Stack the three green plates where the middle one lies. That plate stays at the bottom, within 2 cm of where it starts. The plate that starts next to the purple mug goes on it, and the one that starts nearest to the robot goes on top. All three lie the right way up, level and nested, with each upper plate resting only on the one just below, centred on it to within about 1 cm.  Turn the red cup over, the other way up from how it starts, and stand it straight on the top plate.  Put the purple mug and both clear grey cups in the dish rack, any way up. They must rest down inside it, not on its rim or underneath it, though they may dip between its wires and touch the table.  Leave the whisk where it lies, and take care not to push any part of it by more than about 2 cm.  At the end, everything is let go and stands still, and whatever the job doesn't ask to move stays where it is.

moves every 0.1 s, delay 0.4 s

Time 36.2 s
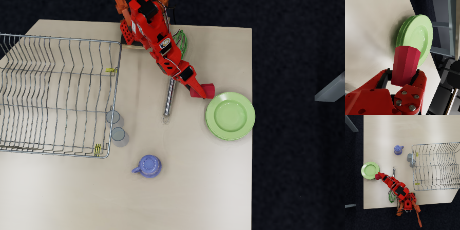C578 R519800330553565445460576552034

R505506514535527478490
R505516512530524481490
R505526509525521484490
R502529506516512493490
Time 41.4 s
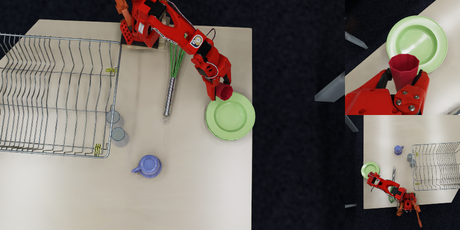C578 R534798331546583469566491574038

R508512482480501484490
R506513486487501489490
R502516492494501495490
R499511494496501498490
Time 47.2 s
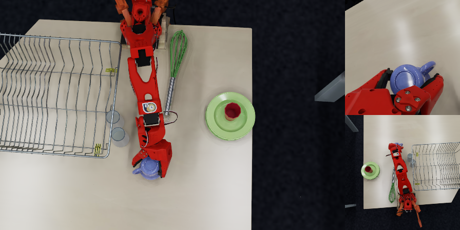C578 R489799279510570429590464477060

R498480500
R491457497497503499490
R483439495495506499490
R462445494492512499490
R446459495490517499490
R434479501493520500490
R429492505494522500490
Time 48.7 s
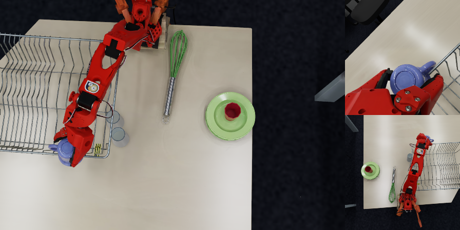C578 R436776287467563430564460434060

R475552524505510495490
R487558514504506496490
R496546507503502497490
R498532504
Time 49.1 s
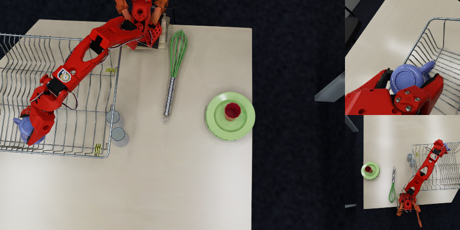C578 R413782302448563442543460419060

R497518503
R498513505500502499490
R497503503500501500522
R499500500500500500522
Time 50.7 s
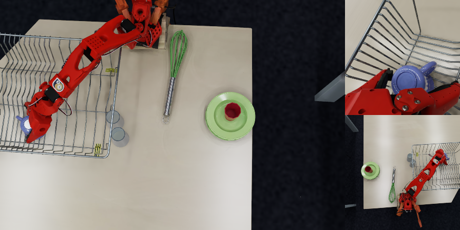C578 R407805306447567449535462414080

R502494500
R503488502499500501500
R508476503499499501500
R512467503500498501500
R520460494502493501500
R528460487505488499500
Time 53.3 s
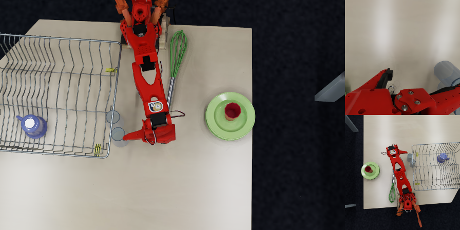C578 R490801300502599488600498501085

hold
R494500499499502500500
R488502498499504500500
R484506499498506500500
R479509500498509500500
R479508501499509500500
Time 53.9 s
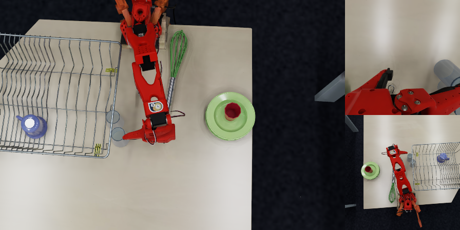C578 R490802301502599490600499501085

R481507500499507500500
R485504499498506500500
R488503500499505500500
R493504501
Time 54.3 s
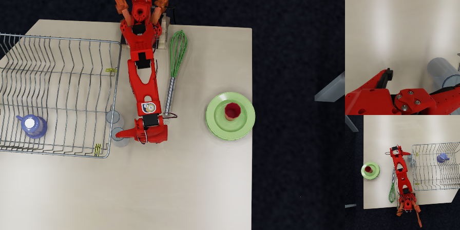C578 R484805301501599490600498494085

R498503500
R499500500498500500495
R500498499495500500495
R498495500494501500485
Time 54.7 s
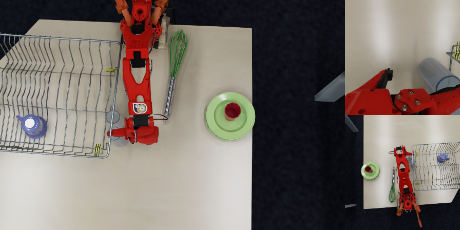C578 R479806301500599487599498487086

R497492501493501500487
R496491501492501500478
R496493503492501500483
R496494503492501500477
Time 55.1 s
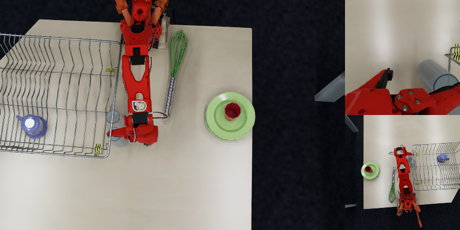C578 R479804300501598481599497487081

R496497504493502500484
R495504507497502500494
R494510511501502500500
R497510510503501500500
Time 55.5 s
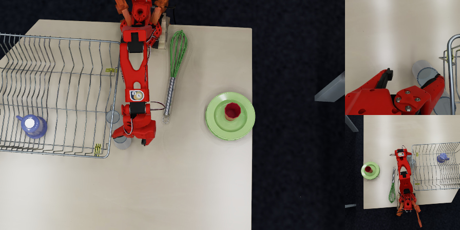C578 R478799299501594467599494485058

R498510508505501500500
R498509507505501500500
R498509507505501500500
R498510507505501500500
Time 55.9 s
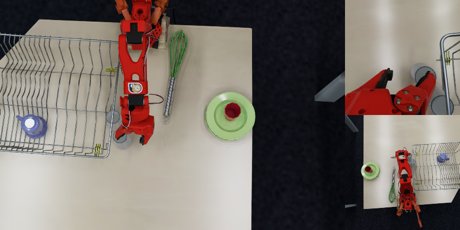C578 R477797299501590457599492485049

R498509507505501500500
R498509507505501500500
R498509507505500500500
R498509507505501500500
R498509507505501500500
R498509507505501500500
R498510508505501500500
R498509507505500500500
R498509507505500500500
R498510507505501500500
R498509507505501500500
R498509507505501500500
R498509507505501500500
R498509507505501500500
R498509507505501500500
R498509507505500500500
R498509507505500500500
R498509507505501500500
R498509507505501500500
R498509507505501500500
R498509507505501500500
R498509507505501500500
R502504503505499500506
R507498499504497500506
R512500497507495501516
R514503495509494501513
R511509494507495501520
R506513495506498501514
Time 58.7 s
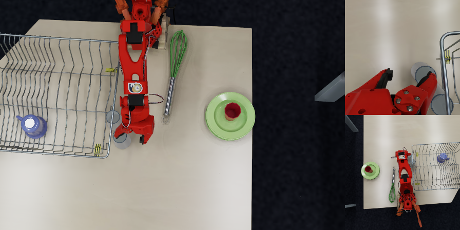C578 R477798300501592460599493485052

R497513499505501500508
R491511500502503500500
R489509501501504500500
R491510503502503500500
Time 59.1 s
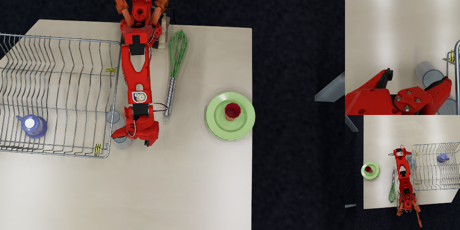C578 R480800298502596471599495488073

R494505500
R499500498499500500500
R500499498
R500499499
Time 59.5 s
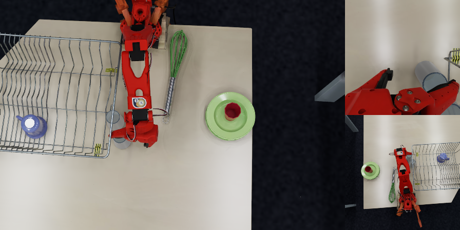C578 R479803299501597475599496486078

R500499499
hold
R499499498
hold
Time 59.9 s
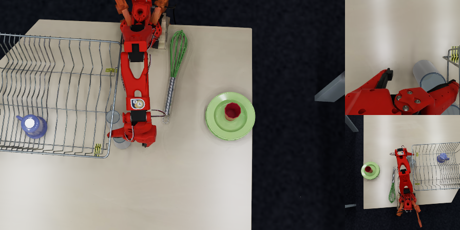C578 R478805299501597477599496485078

R504502499499498500500
R509504499499497500500
R513502499499495500500
R515499501499494500500
R512496501498495500495
R507495501497497500495
R498491500495501499487
R491490500494503499489
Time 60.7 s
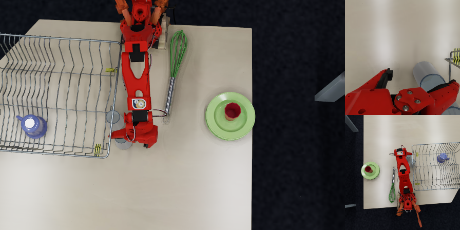C578 R480805299501597475599496488078

R487492500494505500485
R487495502495505500490
R486497503495506500488
R486498504495506500492
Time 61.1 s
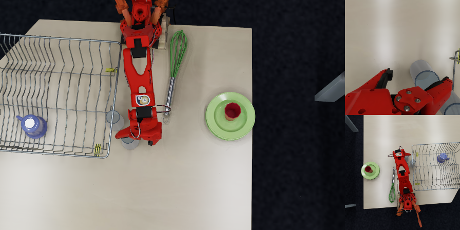C578 R482803300502596472599495491068

R492499502497503500500
R498499499
hold
hold
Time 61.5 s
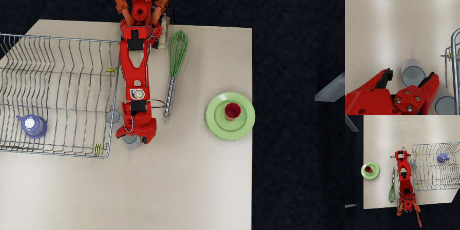C578 R478802301501594467599494485052

hold
hold
hold
hold
hold
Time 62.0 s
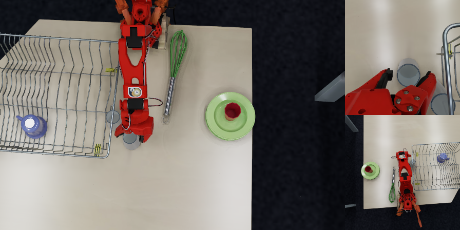C578 R476802301500594466598494484049

R498499501
R497499502
R499501501500501500460
R500501500500500500460
R500501501501500500464
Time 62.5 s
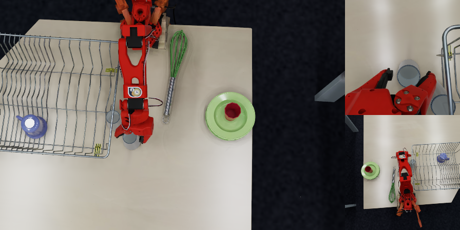C578 R476801301500594465598494484049

R500501501501500500466
R500495501501500500466
R500488500500500500466
R500482499499500500490
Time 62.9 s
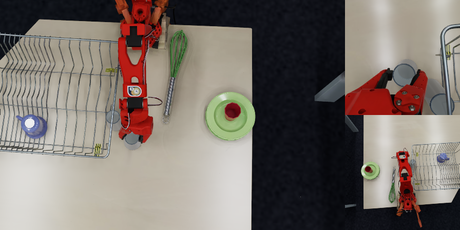C578 R476801301500593464598493483036

R500477496496500500490
R500488498499500500490
R500500501502500500490
R500504502
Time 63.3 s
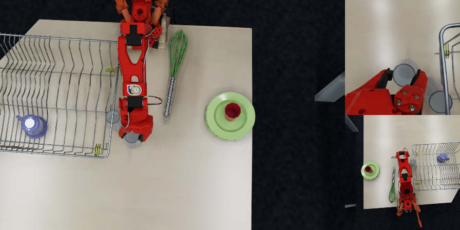C578 R476799302500594465598494483036

R500502502
R500502502
R500502502
hold
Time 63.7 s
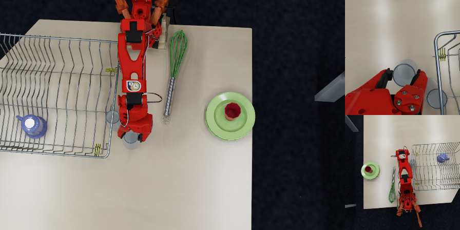C578 R476794301500592462598493483036

R500492501
R500483501
R499463500499500500490
R497446499497501500490
R484447496491507500490
R472457495489512500490
R455483499494518501490
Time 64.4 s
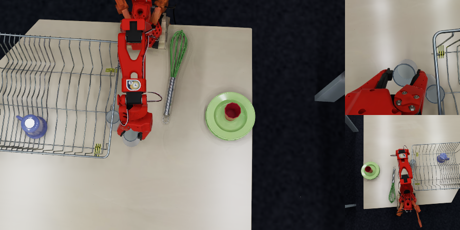C578 R476791302500594466598494483036

R443505501498522500490
R439524508505524499490
R440530512506523498490
R444537518507522497490
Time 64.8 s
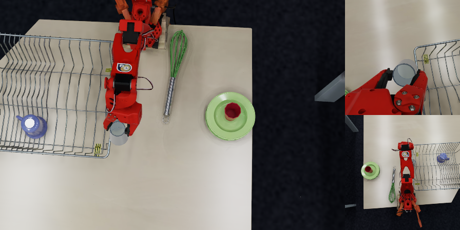C578 R468770301495588454596491473036

R448541520507521496490
R461544520506516496490
R472545516504512497490
R486534511503506498490
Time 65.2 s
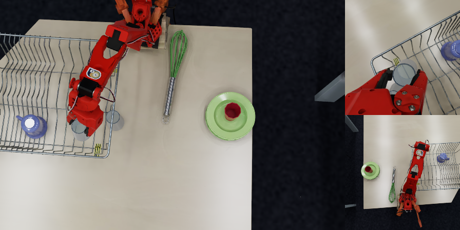C578 R444779304482591461582492443036

R495527507503503498490
R499518504503501498490
R499515506503501497490
R499507503501501499515
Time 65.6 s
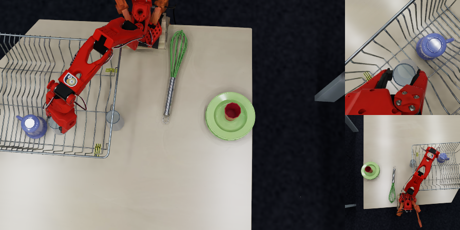C578 R429794310478593470568492427036

R501501500500500500515
R505502497501498499512
R507501493501496500500
R505501496
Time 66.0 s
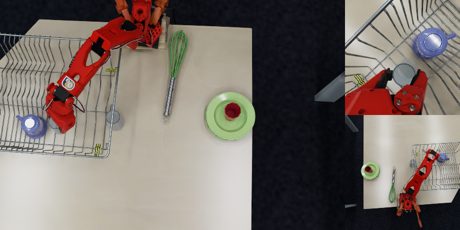C578 R428800311478593471567493426036

R501501499500499500500
hold
R502501500
R502501500
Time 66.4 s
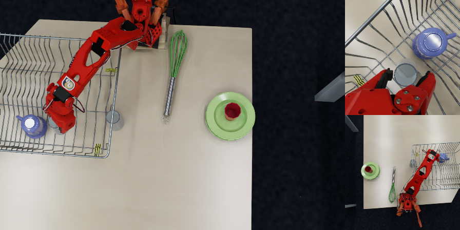C578 R428800311479593472567493426049

R502502500
R502502499
R502502499
R502501499
hold
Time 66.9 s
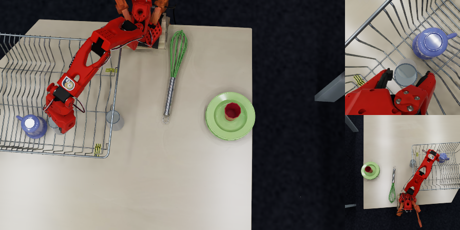C578 R428800311479594472567493426049

hold
R502502499
R502502499
hold
R502494499
R504487498500498500500
R510475496500496500500
R515465494499494501500
R531468488501488500510
R546475485504482498510
R560485486507476497519
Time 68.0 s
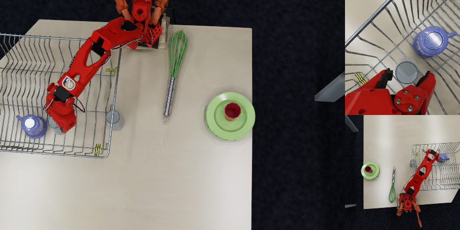C578 R429798311480594473568493427049

R568492489509473497515
R571497498512472497522
R571500505513471498515
R564509512512472500525
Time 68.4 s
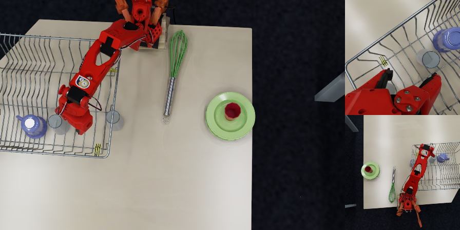C578 R444787306487596473580494441059

R560520518512473501518
R542536515508480501511
R527550512506487501500
R513545513507493501500
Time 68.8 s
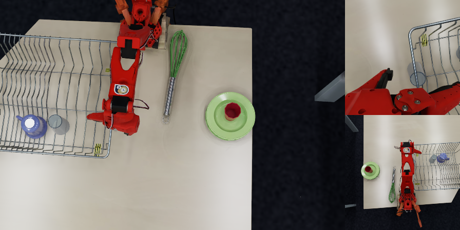C578 R472787305499599487597498476085

R507537512507496502500
R501517504503499501500
R499501499500500500500
R499496497
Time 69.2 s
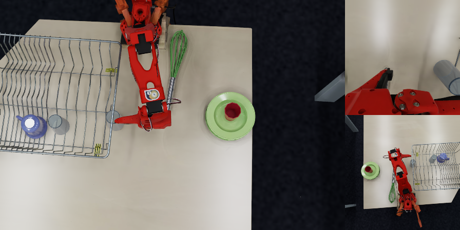C578 R488802310500600496600500501100

R499499499
hold
hold
R493500500500503500500
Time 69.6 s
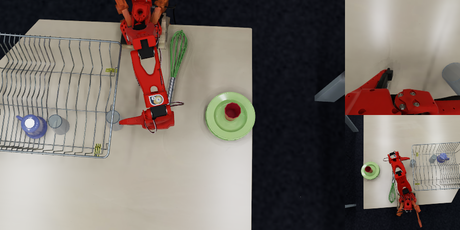C578 R489808312500600500600500504100

R487500499499506500500
R483501499499509500500
R477504501500511500500
R478505502499511500500
R480504503499510500500
R484503502500508500500
R487501502499507500500
R493501501499503500500
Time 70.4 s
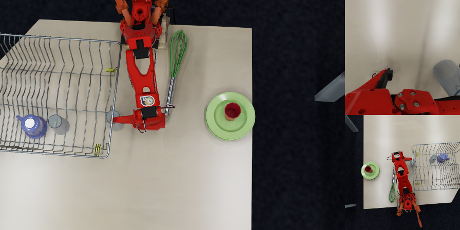C578 R482809312500600500600500493100

R498501501
R503504501501499500500
R506509502502497500500
R510505502500495500500
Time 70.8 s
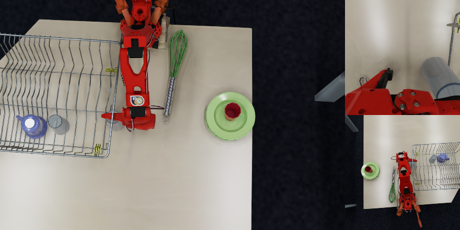C578 R477811313500600499599500484100

R512502503500494500500
R515500504500493500500
R515501504500493500500
R512497503499494500491
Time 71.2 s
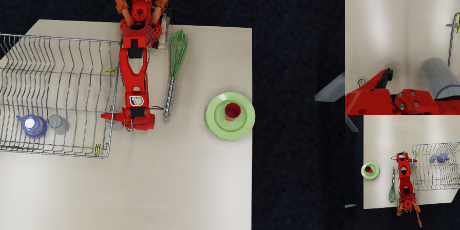C578 R477811312500600498599500484100

R508492502497496500491
R506489501495497499482
R506488500495497499487
R500489499496500499482
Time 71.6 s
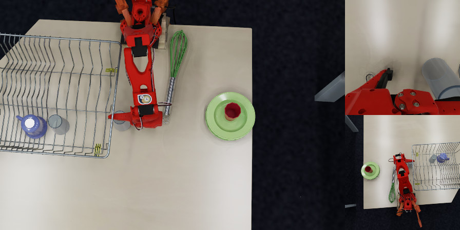C578 R482812313500600497600500493100

R495490500496503499488
R491490500496505499483
R490490499495505499489
R488492499494506499486
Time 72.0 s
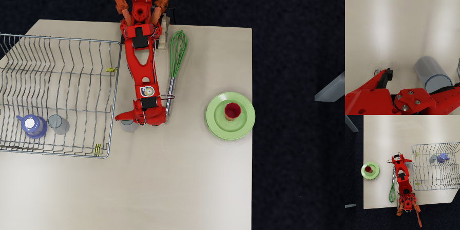C578 R484807313501599489600498496082

R487495500495507499491
R487496501496507500489
R487496501496506500493
R493497501498503500495
